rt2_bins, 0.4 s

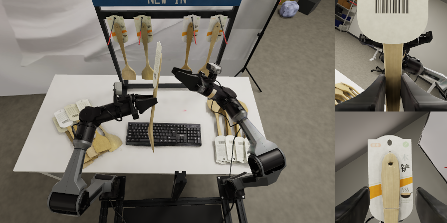R 283 -11 552, 13 87 48, 83 17 -53, 50. L 220 74 484, 30 -95 5, -84 -23 50, 17. Camera -146 24 1016, 51 0 -86, 0 -100 0

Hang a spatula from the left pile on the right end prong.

0 130 145 141 136 122 129 128 128 128 128 128 127 127 255
